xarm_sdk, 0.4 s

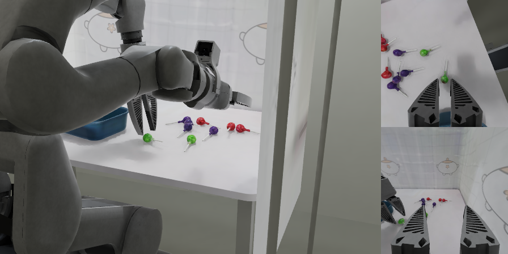R 350 -262 166, 92 0 -38, -1 -100 -1, 119. L 414 -23 43, -3 -14 -99, -93 37 -3, 37. Camera -625 -529 454, 89 32 -33, 34 -94 0
right.set_servo_cartesian([350.0, -262.4, 165.6, -179.1, -67.4, -1.2])
right.set_gripper_position(846)
left.set_servo_cartesian([414.4, -22.8, 43.0, -178.3, -8.1, -112.2])
left.set_gripper_position(259)

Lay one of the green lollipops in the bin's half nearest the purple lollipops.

right.set_gripper_position(844)
left.set_servo_cartesian([413.9, -26.9, 18.1, -178.2, -8.1, -112.2])
left.set_gripper_position(255)
